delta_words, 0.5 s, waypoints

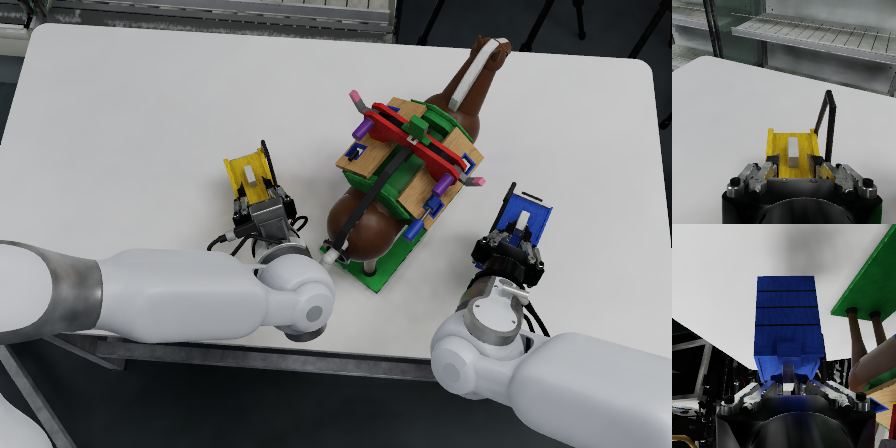R 263 888 331, 39 58 72, -89 4 45, 12. L -132 964 431, -28 57 77, 94 -1 34, 30. Camera 1081, 0 94 35, 100 0 0

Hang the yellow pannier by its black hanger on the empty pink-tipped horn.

R tipaway 0 close 12 L left 5 down 8 away 12 tipaway 0 close 1
